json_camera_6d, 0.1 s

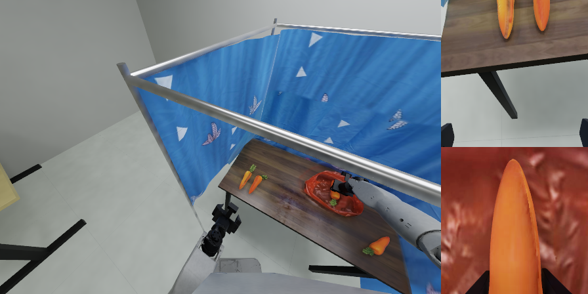R 757 281 876, 17 39 90, 87 37 -32, 34. L 49 333 687, 39 -11 91, 81 51 -28, 89. Base. Camera 864, 0 -66 -75
{"right": {"position": [0.757, 0.281, 0.876], "rotation": [0.464, -0.841, 0.280, 0.870, 0.372, -0.324], "gripper": 0.034}, "left": {"position": [0.049, 0.333, 0.687], "rotation": [0.434, -0.853, -0.290, 0.813, 0.510, -0.281], "gripper": 0.089}, "base": [0.000, 0.000, 0.000]}

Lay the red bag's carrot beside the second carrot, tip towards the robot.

{"right": {"position": [0.758, 0.281, 0.876], "rotation": [0.463, -0.840, 0.282, 0.870, 0.371, -0.324], "gripper": 0.012}, "left": {"position": [0.049, 0.333, 0.687], "rotation": [0.434, -0.853, -0.291, 0.813, 0.510, -0.282], "gripper": 0.089}, "base": [0.000, 0.000, 0.000]}
